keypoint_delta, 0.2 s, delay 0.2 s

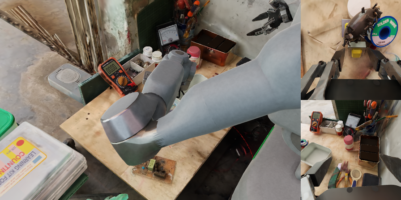R 382 612 924, -71 61 35, 42 -2 91, 101. L 21 839 633, -16 99 3, 16 0 99, 48. Camera 864, -1 75 67, 100 1 0

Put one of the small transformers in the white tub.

L500500501490500452505500548
